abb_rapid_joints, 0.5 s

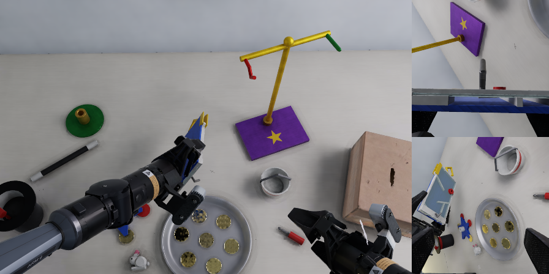R joints 15 33 -19 32 34 40, 165 -173 201, 59 54 -60, -33 -51 -79, 100. L joints -40 87 -42 59 2 41, 313 53 164, 62 -44 -65, -39 54 -74, 92. Camera 2 -2 862, 47 2 -88, 2 -100 -1
T_ROB_R: MoveAbsJ [15.4,32.6,-19.0,32.4,34.3,39.6], vmax, fine, tool0;
T_ROB_R: g_MoveTo 99.8;
T_ROB_L: MoveAbsJ [-39.6,87.3,-42.3,58.7,1.6,40.7], vmax, fine, tool0;
T_ROB_L: g_MoveTo 91.9;

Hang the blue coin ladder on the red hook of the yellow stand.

T_ROB_R: MoveAbsJ [16.5,50.4,-29.7,66.7,48.4,41.4], vmax, fine, tool0;
T_ROB_L: MoveAbsJ [-40.6,69.0,-21.3,50.9,-37.0,16.2], vmax, fine, tool0;
T_ROB_L: g_MoveTo 79.6;
